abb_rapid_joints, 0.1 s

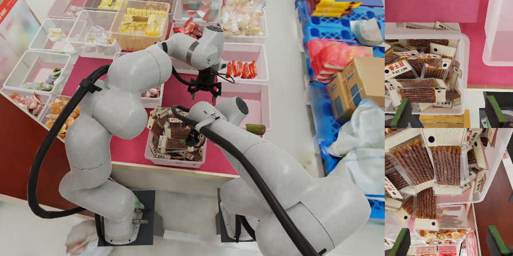R joints 15 -36 18 -171 72 139 78, 285 -19 265, 10 61 -79, -99 17 1, 91. L joints -23 25 -18 -93 2 100 -32, 451 -112 277, -28 11 -95, -14 -99 -7, 91. Camera -158 -46 1181, 45 -1 -89, -3 -100 0
T_ROB_R: MoveAbsJ [14.8,-36.4,18.3,-170.6,71.7,139.4,77.5], vmax, fine, tool0;
T_ROB_R: g_MoveTo 90.8;
T_ROB_L: MoveAbsJ [-22.6,25.1,-18.3,-92.9,2.0,100.0,-31.7], vmax, fine, tool0;
T_ROB_L: g_MoveTo 90.7;

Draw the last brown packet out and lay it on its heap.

Stop;
